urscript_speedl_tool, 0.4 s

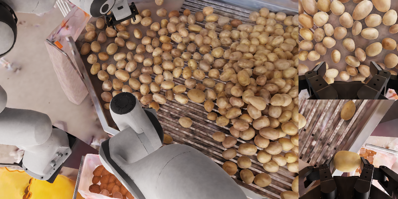R -51 857 176, 5 100 -6, 14 -6 -99, 52. L -115 812 686, 8 99 14, -92 13 -38, 85. Camera 995, 0 93 36, 100 0 0

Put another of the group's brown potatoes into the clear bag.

speedl(in_tool([-0.176, 0.208, 0.105, -0.13, 0.20, 0.22]), a=5) # right
rq_move(218) # right
speedl(in_tool([0.000, 0.000, 0.000, 0.00, 0.00, 0.00]), a=5) # left
rq_move(0) # left
